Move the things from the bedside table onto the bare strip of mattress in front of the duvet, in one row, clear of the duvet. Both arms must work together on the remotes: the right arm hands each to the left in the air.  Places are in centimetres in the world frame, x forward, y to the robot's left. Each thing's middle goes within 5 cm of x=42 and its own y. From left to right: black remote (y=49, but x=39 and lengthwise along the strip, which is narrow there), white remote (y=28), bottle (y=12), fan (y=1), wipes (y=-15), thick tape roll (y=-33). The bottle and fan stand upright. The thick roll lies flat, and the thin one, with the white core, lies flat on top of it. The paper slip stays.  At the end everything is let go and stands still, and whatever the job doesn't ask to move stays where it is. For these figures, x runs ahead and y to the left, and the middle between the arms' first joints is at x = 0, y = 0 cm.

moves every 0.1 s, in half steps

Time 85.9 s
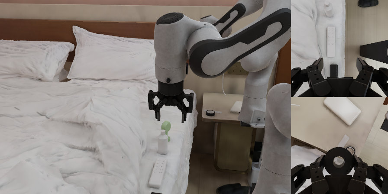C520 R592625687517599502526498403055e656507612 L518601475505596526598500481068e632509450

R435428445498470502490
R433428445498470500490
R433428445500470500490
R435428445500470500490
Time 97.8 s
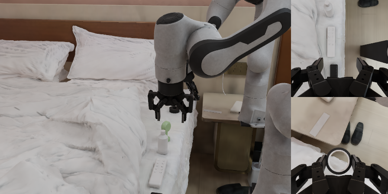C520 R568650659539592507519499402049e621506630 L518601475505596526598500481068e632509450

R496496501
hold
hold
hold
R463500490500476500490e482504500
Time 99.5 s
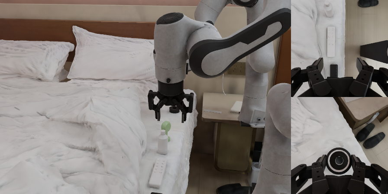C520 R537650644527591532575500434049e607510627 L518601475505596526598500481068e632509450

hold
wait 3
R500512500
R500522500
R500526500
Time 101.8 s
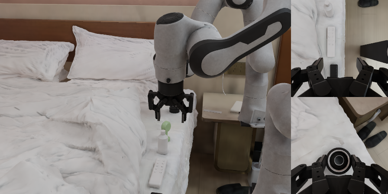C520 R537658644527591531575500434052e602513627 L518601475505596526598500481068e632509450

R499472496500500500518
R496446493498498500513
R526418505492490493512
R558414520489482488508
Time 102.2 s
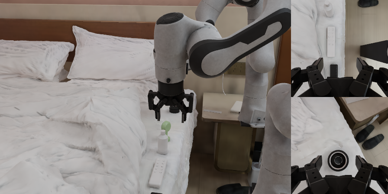C520 R540646645528591531579497439070e611509626 L518601475505596526598500481068e632509450

R583424533486480485516
R583428535484478485511
R549460518490488492508
R513488505
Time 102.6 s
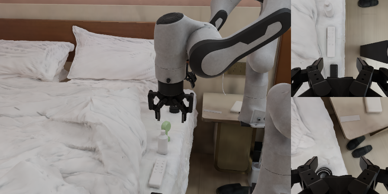C520 R552634651531591527585487448084e628504625 L518601475505596526598500481068e632509450

R496510493
R499506496
hold
hold
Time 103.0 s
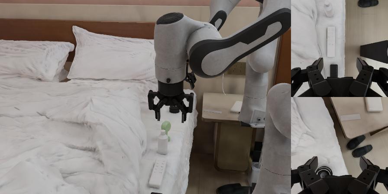C520 R552635650531591527585486448084e627505625 L518601475505596526598500481068e632509450

hold
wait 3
R500502502e496500501
R502504508500498498500e496500501
R506506517497494497500e495500503
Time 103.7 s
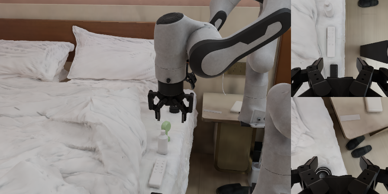C520 R553635651532591527585485450084e627505625 L518601475505596526598500481068e632509450

R508508525497492495500e495500505
R512508534495490495500e495500507
R517512539492488493500e493500508
R521514547492486493500e494502510
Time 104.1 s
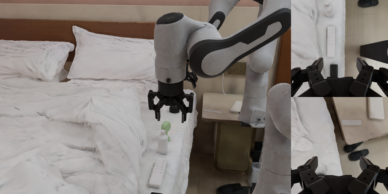C520 R556637658534591525588479458084e626505626 L518601475505596526598500481068e632509450

R525516550492484492500e492502510
R528518553490484490500e490502512
R535518556488482490500e491502514
R538520561486480491500e493502514
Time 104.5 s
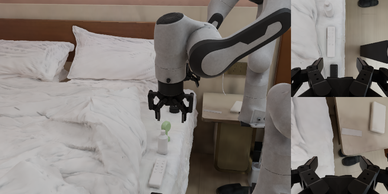C520 R562641669538590522591469472084e624505629 L518601475505596526598500481068e632509450

R546522560486478491500e495502515
R548522561483478489500e492502518
R552522558481476490500e492504520
R558524557479476490500e494504520
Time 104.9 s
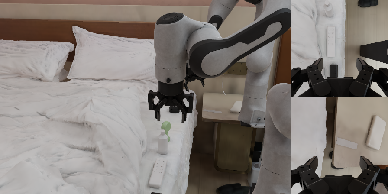C520 R573646681541590516591459493084e623506633 L518601475505596526598500481068e632509450

R563524556479474490500e496502521
R569526552480474492500e498504521
R570524550478474493500e501504522
R575524545476474493500e501504522
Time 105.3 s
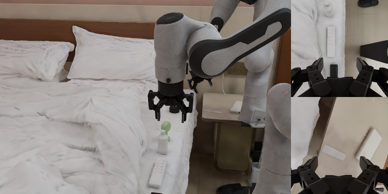C520 R588651692545589510587454518084e623506638 L518601475505596526598500481068e632509450

R576524541476474495500e501504524
R575524535475474497500e505504523
R580524527475474497500e508504525
R579524526475474497500e508504527
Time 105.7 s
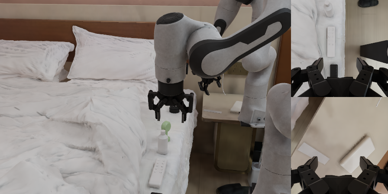C520 R605656699546589501580458543084e624507643 L518601475505596526598500481068e632509450

R578524520475474499500e510504526
R574524512476474501500e514504526
R574520508476476501500e515504523
R570520503476476503500e515504521
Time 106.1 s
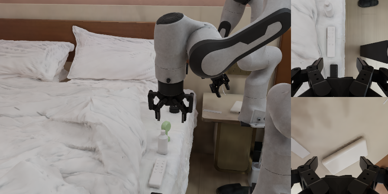C520 R621660701546588493570469564084e627508648 L518601475505596526598500481068e632509450

R566520500477478505500e514504519
R563518496479478505500e514504517
R562516493480480504500e514504515
R556514494483482506500e514504515
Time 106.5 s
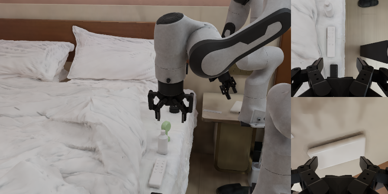C520 R634664699545588486560483578084e630509651 L518601475505596526598500481068e632509450

R551514491483482506500e513504513
R545514490485484505500e513504513
R539512489487486505500e513504512
R533510491489488506500e512502510
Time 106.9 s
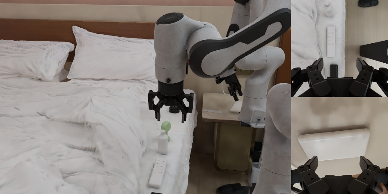C520 R643667697543588480551494586084e632510654 L518601475505596526598500481068e632509450

R527508492491490504500e510502506
R521506493493492504500e505502505
R515506495495494503500e505502505
R510502498e504500501
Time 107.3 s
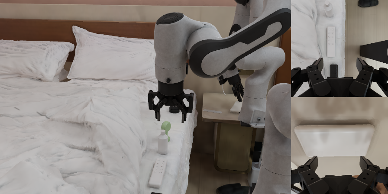C520 R647668696541589478547500588084e634510655 L518601475505596526598500481068e632509450

R504500499e502500500
hold
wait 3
R500528500
R498556500
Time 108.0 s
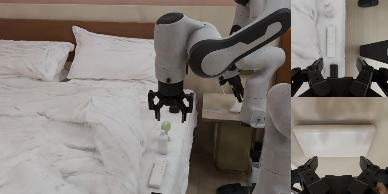C520 R647671695541589478546500589084e634511657 L518601475505596526598500481068e632509450

R498560500500498500500
R499538504
R501512506
R501514504
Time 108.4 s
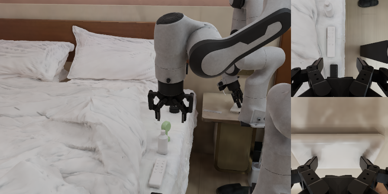C520 R647678695541589479545500589084e631516666 L518601475505596526598500481068e632509450

R494514491
R485508479
R471506459498500498500
R461506443
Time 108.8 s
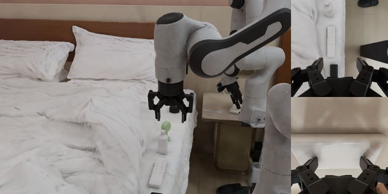C520 R644679692543588479545500589084e630516666 L518601475505596526598500481068e632509450

R458506438497500497500
R460506439
R460504441497500497500
R462504441495500497500
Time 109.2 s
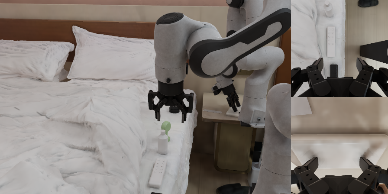C520 R636679681545587478544500590084e626515663 L518601475505596526598500481068e632509450

R460504441495500495500
R463504445497500495500
R475504462
R481502467498502498500
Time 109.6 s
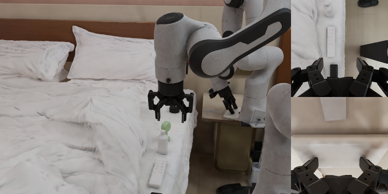C520 R630679672548585477544499590084e622515661 L518601475505596526598500481068e632509450

R481502469496502499500
R478502466
R481504469497500497500
R487504476
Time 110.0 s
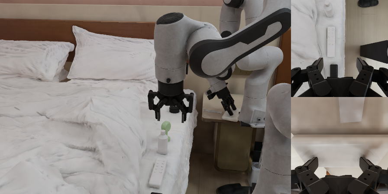C520 R627679667550583476544500590084e620515661 L518601475505596526598500481068e632509450

R487504480
R488504482
R487504480498502498500
R487504478
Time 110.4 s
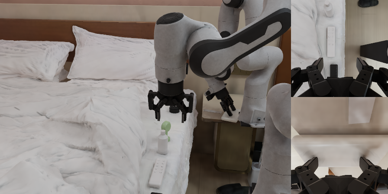C520 R625678665551582475544500590084e619515660 L518601475505596526598500481068e632509450

R488504482
R494504489
R496504493
R496504493
R496504493
R496504493
R496504493
R496504493
R496504493
R496504493
R496504493
R496504493
R496504493
R496504493
R493506485501500504500
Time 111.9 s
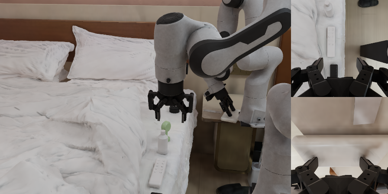C520 R624678664551582475544500590084e618515660 L518601475505596526598500481068e632509450

R491506479502500510500
R491508479504500509500
R493506479500500502500
R494506483497500495500
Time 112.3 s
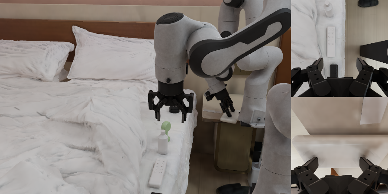C520 R623679661549584477543499590084e618514659 L518601475505596526598500481068e632509450

R491504479494500493500
R491504479495502495500
R493506485
R496506493
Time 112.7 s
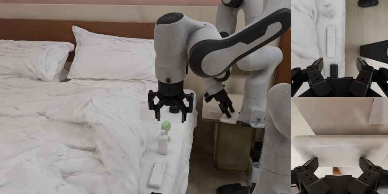C520 R623679659552582475544499590084e617514658 L518601475505596526598500481068e632509450

R497506495
R497504495
R497504495
R497504495
R497504495
R497504495
R497504495
R497504495
R497504495
R497504495
R497506495
R490478492
R482452492
R480444484516494499500
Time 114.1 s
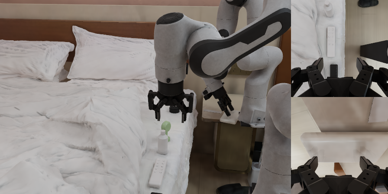C520 R620673659551583477544498590084e619511652 L518601475505596526598500481068e632509450

R483458477530490496500
R488488464536488494493
R487500470536490496493
R489504480536490496492
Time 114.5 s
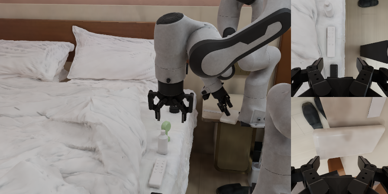C520 R617670653555583502536474590076e619507638 L518601475505596526598500481068e632509450

R491502477536488496500
R491502475536488496494
R489502476536488496500
R489502476536490496493
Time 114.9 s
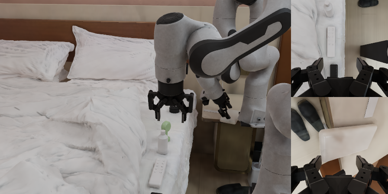C520 R615670648557577528527450582070e613509637 L518601475505596526598500481068e632509450

R487502476536490494500
R485502477536488494494
R485502477536488494500
R487502476536490496493
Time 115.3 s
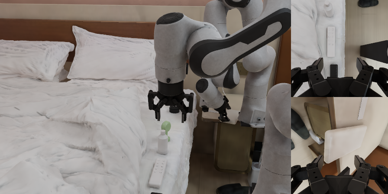C520 R612670643556565552518429568063e599516637 L518601475505596526598500481068e632509450

R489502478536490496500
R487506480536488494500
R487510480536488494500
R488514482536490494500
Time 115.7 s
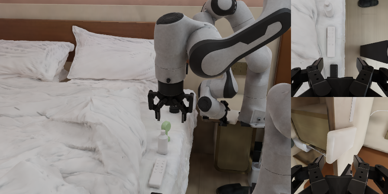C520 R610671639552546571510413549060e581529633 L518601475505596526598500481068e632509450

R491516486536490494500
R491518488536490494500
R494522489536490496500
R494522491534492497500
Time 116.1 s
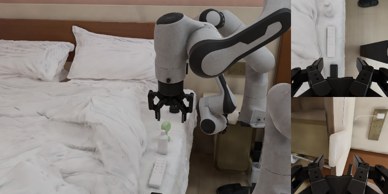C520 R609675637547525585505403525060e567546623 L518601475505596526598500481068e632509450

R497520495528492496500
R497516495521494495500
R498508498512498497500
R498506498512498497500
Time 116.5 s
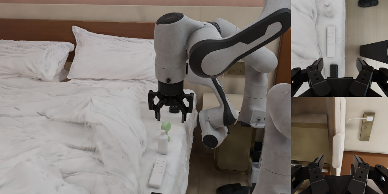C520 R608678636544512589502401513060e562558615 L518601475505596526598500481068e632509450

R498508500514496499500
R501514496518496498500
R500518492518496498500
R497508497514498497500
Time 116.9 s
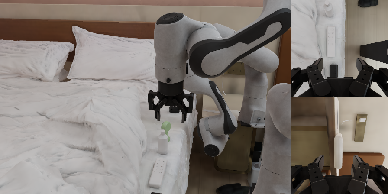C520 R608680636541501591500400501060e560566610 L518601475505596526598500481068e632509450

hold
hold
hold
hold
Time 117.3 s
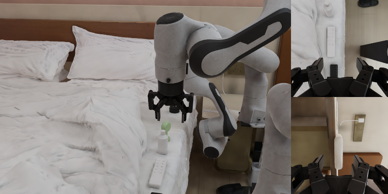C520 R608680636541500591500400500060e560568609 L518601475505596526598500481068e632509450

hold
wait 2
R508500519
R514500534
R513502532
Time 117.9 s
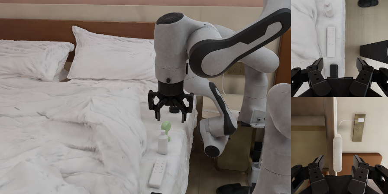C520 R610680640541499591499400499060e560567610 L518601475505596526598500481068e632509450

R509502525
R506502519
R509502523
R507502521
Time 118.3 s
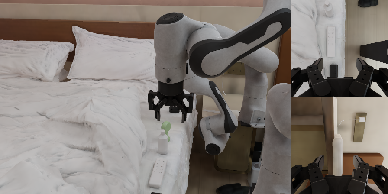C520 R612680644541499591499400499060e559567612 L518601475505596526598500481068e632509450

R503502514
R503502512
R505502513
R505502515
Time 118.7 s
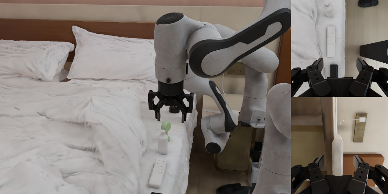C520 R613680646541499591499400499060e559567613 L518601475505596526598500481068e632509450

R505502513
R502502508498498502460
R501500504498498502460
R500500502498500500460
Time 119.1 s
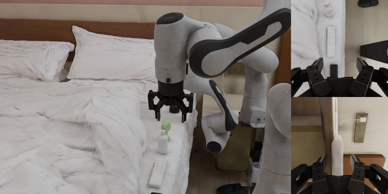C520 R613680648541500591500400500043e559566614 L518601475505596526598500481068e632509450

R498502500500500500460
R498502500500500500461
R500502500500500500470
R500500500500500500479
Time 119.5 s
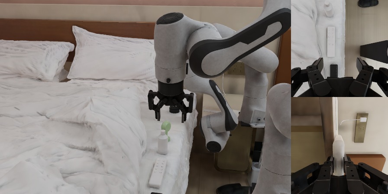C520 R613680648541500591500400500016e559566614 L518601475505596526598500481068e632509450

R500500500500500500484
R500500500500500500485
R500500500500500500485
R489484498
R477468499
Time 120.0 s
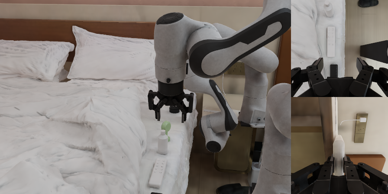C520 R612679648541500591500400500015e560564614 L518601475505596526598500481068e632509450

R461438488500494500490
R454420479500490500490
R452412470500484500490
R452412468500484498490
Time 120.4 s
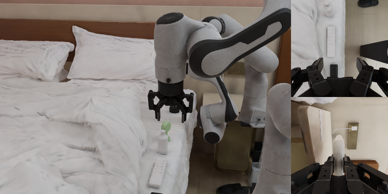C520 R602663643533500595500400500015e566549612 L518601475505596526598500481068e632509450

R452414470500484498490
R451414472500484500490
R451414472500484500490
R452412470500484500490
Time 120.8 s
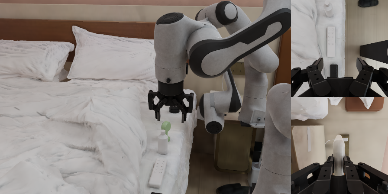C520 R590646637521500598500400500015e578533609 L518601475505596526598500481068e632509450

R452412470500484498490
R450412470502484498490
R474450483502492500490
R495488495
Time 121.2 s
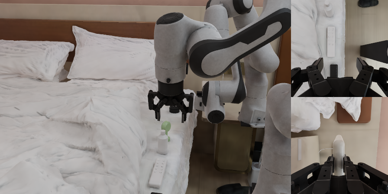C520 R582632632512500599500400500015e589522608 L518601475505596526598500481068e632509450

R507508505
R501504504
hold
hold
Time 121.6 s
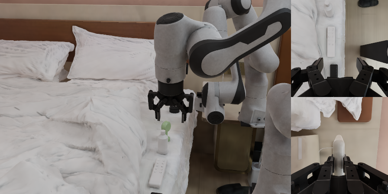C520 R583633633513500599500400500015e588523608 L518601475505596526598500481068e632509450

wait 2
R496500501500496500490e504496499
R485502505498490502490e508496498
R470506511497484505490e511494495
R456508514497476505490e513492493
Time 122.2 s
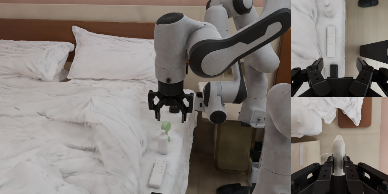C520 R578633634503501600502400501015e590522607 L518601475505596526598500481068e632509450

R441510513497468505490e514492491
R430512509495462507490e516492488
R421512503495458505490e520490489
R417512496495454503490e520488489
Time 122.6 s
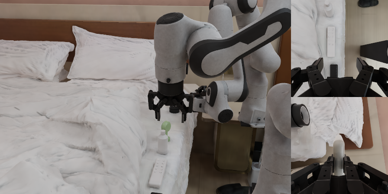C520 R563635634474504596505400505015e593520605 L518601475505596526598500481068e632509450

R418512481495450503490e522490487
R420512471494446501490e526488488
R424512459495444497490e526486490
R434514451497444495490e527486494
